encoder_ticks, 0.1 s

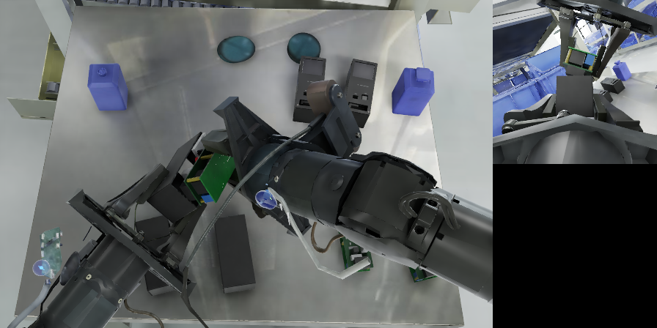R joints 61 79 -67 -13 36 111, 226 35 211, 48 55 -68, 50 47 73, 34. L joints -79 62 -8 -54 -62 -116, 198 92 181, 83 -56 0, -47 -70 -53, 40. Camera -4 20 712, 41 -1 -91, 1 -100 2
2741,2947,1291,1904,2459,3314,34,1147,2748,1959,1437,1341,732,40

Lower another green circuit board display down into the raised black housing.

2736,2983,1222,1945,2576,3225,0,1148,2738,1956,1428,1344,742,0
